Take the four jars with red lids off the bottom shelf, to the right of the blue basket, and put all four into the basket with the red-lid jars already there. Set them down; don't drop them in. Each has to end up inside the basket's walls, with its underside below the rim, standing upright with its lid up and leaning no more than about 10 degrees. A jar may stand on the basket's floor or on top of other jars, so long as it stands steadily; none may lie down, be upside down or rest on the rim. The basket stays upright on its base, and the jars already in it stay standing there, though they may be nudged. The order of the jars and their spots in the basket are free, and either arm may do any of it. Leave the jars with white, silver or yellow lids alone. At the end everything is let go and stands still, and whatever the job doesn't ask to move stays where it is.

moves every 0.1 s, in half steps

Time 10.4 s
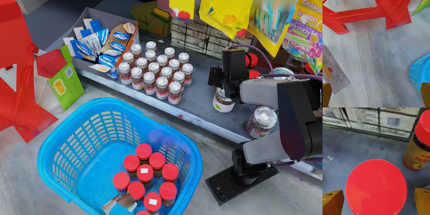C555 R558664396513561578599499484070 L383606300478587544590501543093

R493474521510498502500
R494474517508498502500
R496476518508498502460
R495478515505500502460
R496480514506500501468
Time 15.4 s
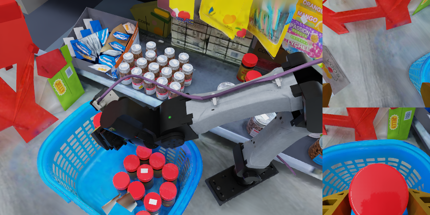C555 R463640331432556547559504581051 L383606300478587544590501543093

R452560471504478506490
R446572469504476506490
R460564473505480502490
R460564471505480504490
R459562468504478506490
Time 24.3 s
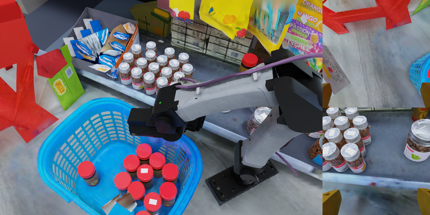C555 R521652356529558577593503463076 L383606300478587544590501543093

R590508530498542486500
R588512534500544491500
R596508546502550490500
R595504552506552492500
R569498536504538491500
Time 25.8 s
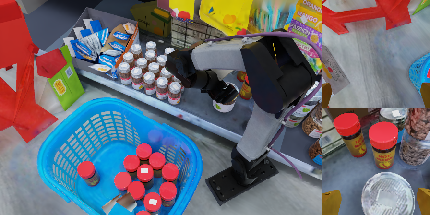C555 R556656381573556540545505411076 L383606300478587544590501543093

R539486526492508490500
R535490516492506490500
R532492508492504490500
R530492503492504490500
R530494501492504490500
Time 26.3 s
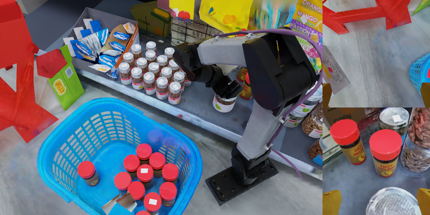C555 R561656385574556537542505409076 L383606300478587544590501543093

R530496496492504490500
R533496495492504490500
R533498491490502489500
R529498489490502489500
R524496487490502489500
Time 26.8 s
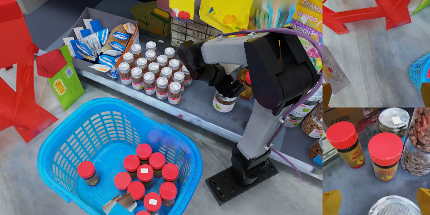C555 R563657386574557536540504409076 L383606300478587544590501543093

R519492487492502490500
R519492487492502490500
R519492487492502490500
R519492487492502490500
R517492486492502490500
R515494487492502490500
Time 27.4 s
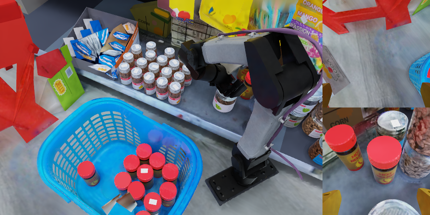C555 R564656386576555535540502408076 L383606300478587544590501543093

R510496487493500492500
R506498492495500496500
R502500495
hold
hold
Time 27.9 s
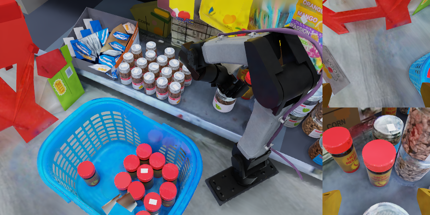C555 R565656384577554533540499408076 L383606300478587544590501543093

hold
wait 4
R507508519503496503500
R512516536505494504500
R527520541506494505500
R529518542508494506500
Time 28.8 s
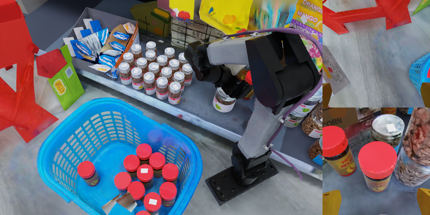C555 R570659385578554531540496408076 L383606300478587544590501543093

R524512535509494504500
R518504532511494505493
R512496532513494506493
R513494530513496506500
R509490528513496506500
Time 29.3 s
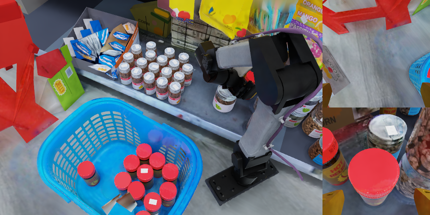C555 R576663387578554531540494409070 L383606300478587544590501543093

R506490525513498506500
R506492520513498506500
R506492516511500505500
R507492514511500505500
R501490516513498506500
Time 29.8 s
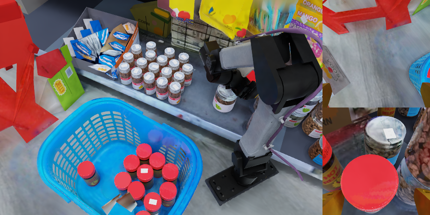C555 R579663387579554529539493408070 L383606300478587544590501543093

R496488518513498506500
R494486519513498506500
R494486519515498507500
R493486521515498507500
R493486521515498507500
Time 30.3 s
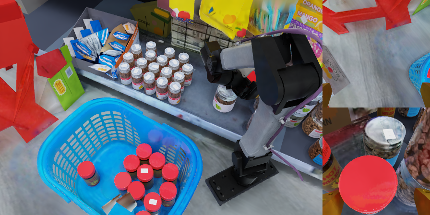C555 R579663387579554530540494408070 L383606300478587544590501543093

R494488517511498505500
R495492511507498503500
R497498507
R496500505
hold
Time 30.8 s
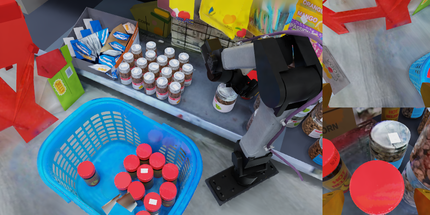C555 R579662389578553533540498408070 L383606300478587544590501543093

hold
hold
R498502499499500502460
R498502499499500502460
R500500500499500502468
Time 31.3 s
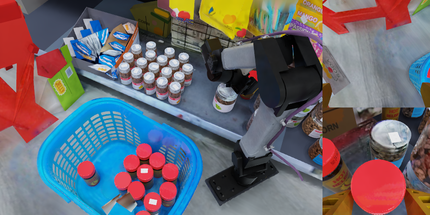C555 R579662389578553533540498409049 L383606300478587544590501543093

R499500502500500500471
R499500502502500501471
R499500502502500501471
R490488493500496500490
R482474485499492497490
R473470459497480497490
R471470434494470493490
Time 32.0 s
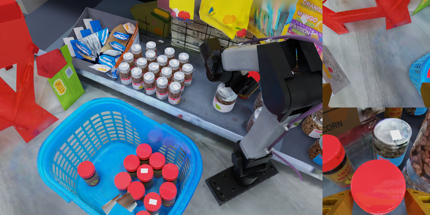C555 R576660388575555536543500410049 L383606300478587544590501543093

R482478434492474490490
R497482428491478487490
R505484426490482482490
R508486411492482483490
R511484432492488483490
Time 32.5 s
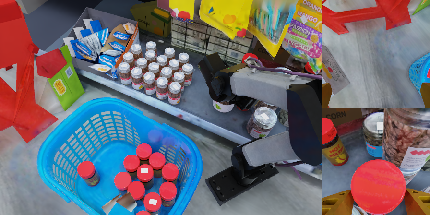C555 R573657372568556548559498419049 L383606300478587544590501543093

R503474435499486484490
R493468433502484486490
R493468438505484485490
R482454443508480486490
R466444449508474486490
